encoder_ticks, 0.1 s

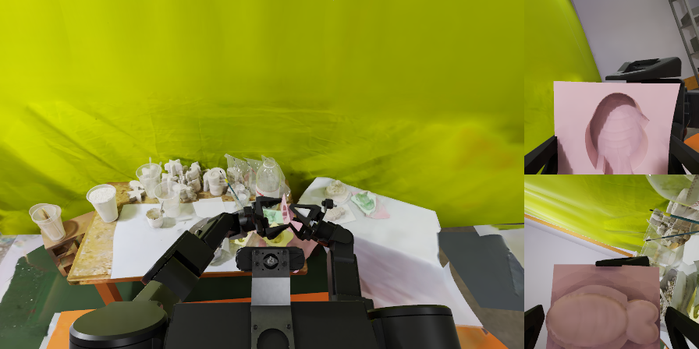R joints -20 2 -8 -71 -94 18 69, 512 -106 184, 46 87 20, 34 4 -94, 99. L joints 46 -2 -41 38 -16 -44 67, 516 -87 184, 1 -93 37, -92 -15 -35, 80. Camera -175 36 961, 74 -5 -67, -4 -100 3
1822,2065,1962,1239,982,2258,2831,99,2571,2029,1583,2481,1864,1551,2806,80

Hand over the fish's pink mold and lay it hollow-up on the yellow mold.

1809,2097,1947,1260,969,2262,2854,100,2560,2020,1591,2507,1877,1545,2756,70
